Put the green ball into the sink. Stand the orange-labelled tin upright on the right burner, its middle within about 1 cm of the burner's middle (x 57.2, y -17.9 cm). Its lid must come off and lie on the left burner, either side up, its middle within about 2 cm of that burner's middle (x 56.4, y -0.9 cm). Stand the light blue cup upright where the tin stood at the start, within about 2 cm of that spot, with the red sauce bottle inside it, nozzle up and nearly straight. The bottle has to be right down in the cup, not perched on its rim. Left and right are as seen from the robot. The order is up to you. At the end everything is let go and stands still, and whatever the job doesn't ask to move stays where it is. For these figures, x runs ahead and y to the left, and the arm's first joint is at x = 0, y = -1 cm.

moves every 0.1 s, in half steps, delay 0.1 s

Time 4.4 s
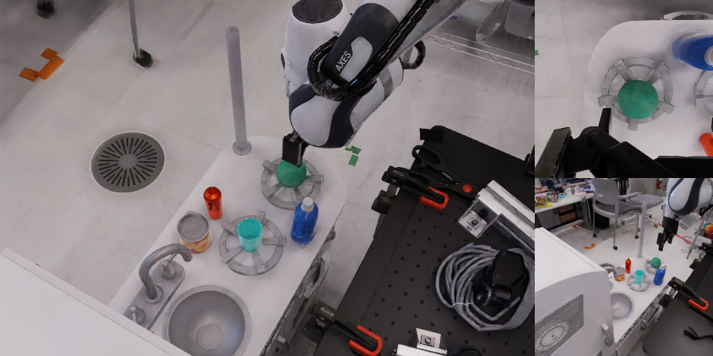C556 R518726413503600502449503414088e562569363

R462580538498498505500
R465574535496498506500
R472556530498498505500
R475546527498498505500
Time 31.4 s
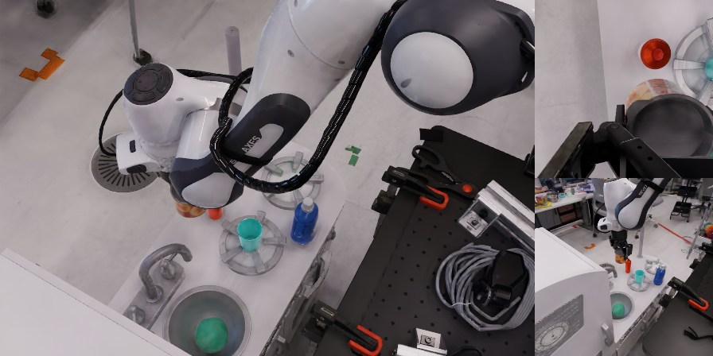C556 R466732393506599509582500443066e546591357

R623462502497518503490
R592474495497514503490
R582486499500512504490
R577496506500512504490
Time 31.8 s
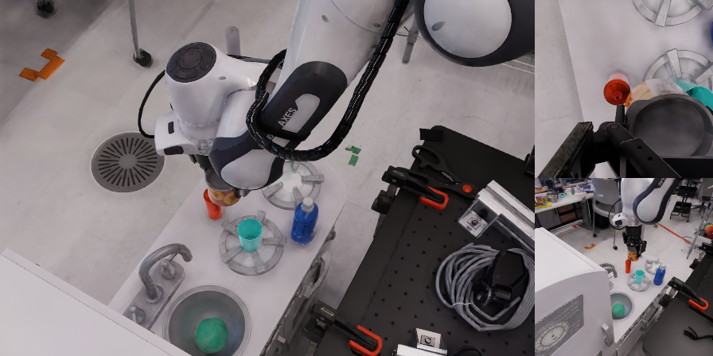C556 R481729396507600507578498438066e551581360

R583504516502514504490
R563500509500510504490
R562506516500510504490
R558510523500510504490
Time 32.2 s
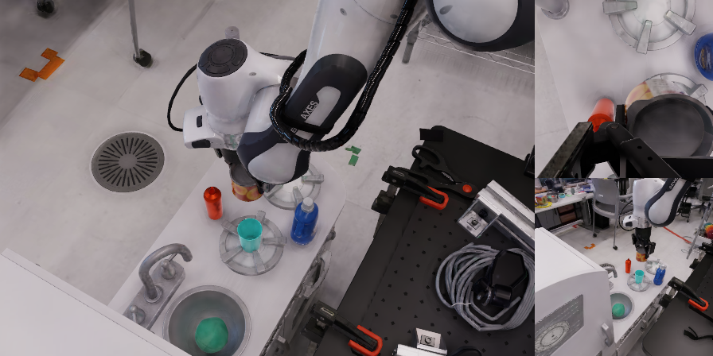C556 R491732401508599506575498434066e554580363

R564520531502510505490
R546516519502508505490
R543528523501508506490
R540536526501508506490
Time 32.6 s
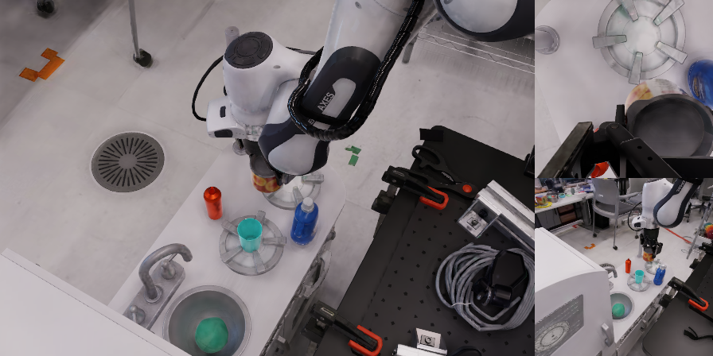C556 R500735407509599506571498430066e557581366

R542546536501508506490
R530538528501506506490
R522546534501504506490
R513550536501502506490
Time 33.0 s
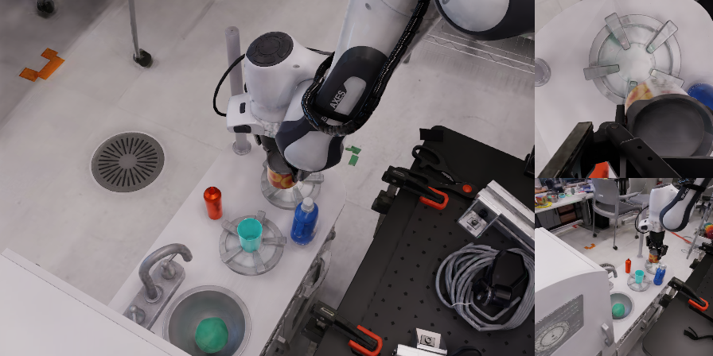C556 R508741412510599506567498426066e559584369

R510552537501502506490
R509552535501502506490
R502540523501500506490
R494536516501498508490
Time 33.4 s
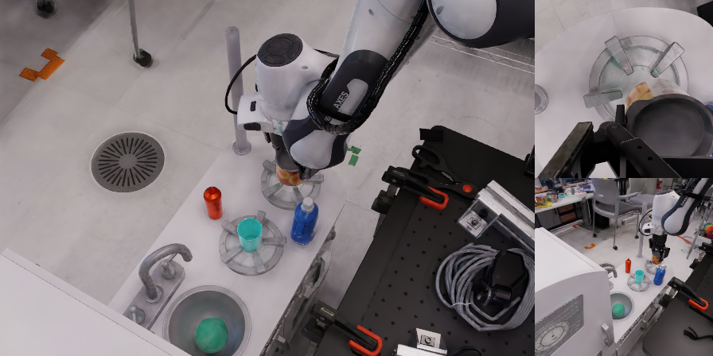C556 R512747418510599505565497424066e561590372

R488532507501498508490
R486530504501498506490
R488528503501498506490
R488526503501498506490
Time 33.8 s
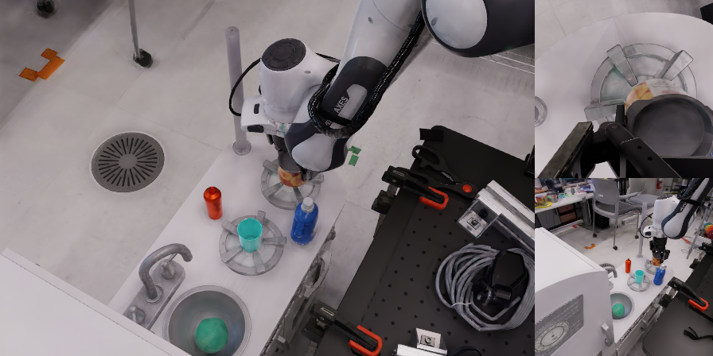C556 R513751420510599505564498424066e561595374

R488526503501498506490
R488524503501498506490
R490524502501498506490
R489518500501496506490
